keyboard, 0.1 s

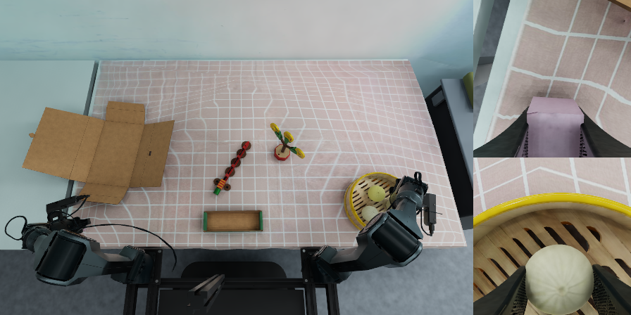R 544 964 180, 29 96 -4, -19 2 -98, 47. L -553 986 114, -6 98 21, 95 0 30, 28. Camera 1016, 0 94 35, 100 0 0

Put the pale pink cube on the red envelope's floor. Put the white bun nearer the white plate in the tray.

R> a2 r17 s1 x7 L> d11 r13 w19 e3 x3
